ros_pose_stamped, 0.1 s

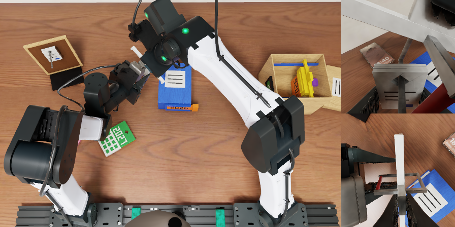R 397 74 195, 24 41 -88, 76 -64 -9, 8. L 406 108 119, 75 -60 -28, -65 -75 -14, 39. Camera 3 20 883, 34 0 -94, 0 -100 0
right_pose: {position: {x: 0.3970, y: 0.0744, z: 0.1946}, orientation: {x: -0.883, y: -0.400, z: -0.201, w: 0.141}}
right_gripper: {position: 0.0077}
left_pose: {position: {x: 0.4064, y: 0.1081, z: 0.1191}, orientation: {x: 0.735, y: -0.317, z: 0.579, w: 0.156}}
left_gripper: {position: 0.0390}

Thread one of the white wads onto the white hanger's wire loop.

right_pose: {position: {x: 0.3970, y: 0.0744, z: 0.1946}, orientation: {x: -0.883, y: -0.400, z: -0.200, w: 0.141}}
right_gripper: {position: 0.0000}
left_pose: {position: {x: 0.4056, y: 0.1080, z: 0.1182}, orientation: {x: 0.736, y: -0.316, z: 0.578, w: 0.156}}
left_gripper: {position: 0.0580}
